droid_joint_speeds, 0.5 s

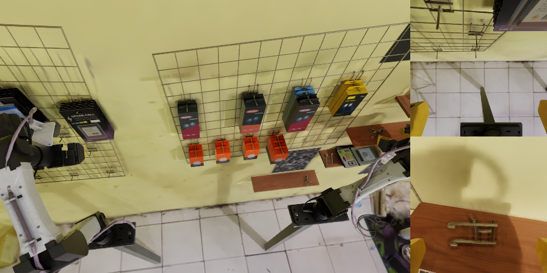R joints -75 127 87 -42 -68 -83, 259 -770 278, 91 19 -36, 21 -98 2, 94. L joints 22 62 90 -92 11 18, 185 441 500, 46 -1 -89, 3 -100 2, 94. Camera -192 29 1144, 52 -3 -85, -10 -99 -2

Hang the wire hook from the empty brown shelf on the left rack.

[0.05, -0.03, -0.12, 0.26, 0.00, 0.16, 0.00, 0.00, 0.00, 0.00, 0.00, 0.00, 0.00, 0.00]
